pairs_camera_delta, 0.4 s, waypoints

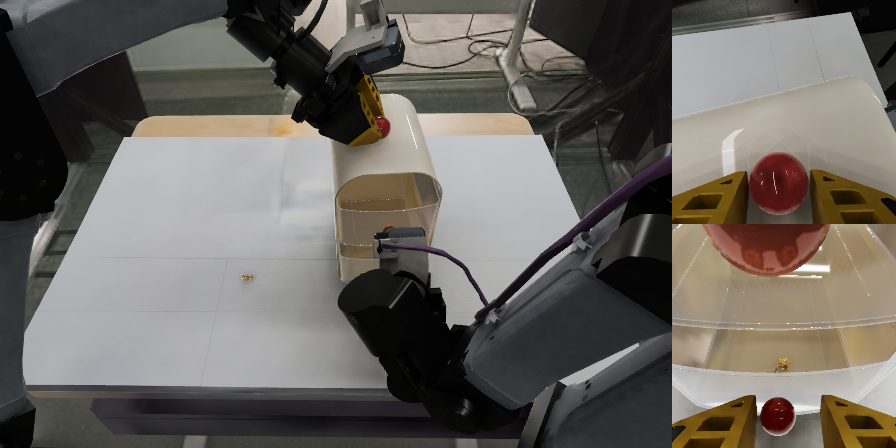R 71 68 612, -2 -41 91, 100 -6 0, 28. L 44 -117 556, 75 54 39, -17 72 -67, 27. Camera 559, -1 -67 -74

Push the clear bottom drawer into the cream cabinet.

R: position x=-9 y=-8 z=+3 rotation rx=+0.5 ry=-2.1 rz=-0.1 grip=-1 | L: position x=+0 y=+0 z=+0 grip=-11
